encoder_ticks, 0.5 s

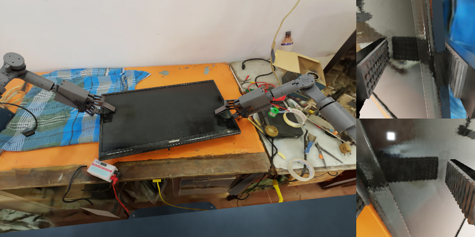R joints -82 64 92 -89 92 77 -163, 506 -245 42, 10 76 -64, 9 63 77, 62. L joints 41 73 -75 -57 -88 85 165, 558 246 62, -7 -75 -66, 6 65 -76, 48. Torso joints 26. Base. Head -6 53. Camera 61 -5 634, 60 -6 -80, -10 -100 1
1118,2774,3100,1034,3096,2930,196,62,2513,2881,1190,1396,1043,3011,3920,48,26,0,0,2048,1983,2647

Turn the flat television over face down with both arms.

1117,2771,3100,1030,3095,2927,193,50,2513,2881,1190,1398,1043,3011,3920,38,26,0,0,2048,1983,2646
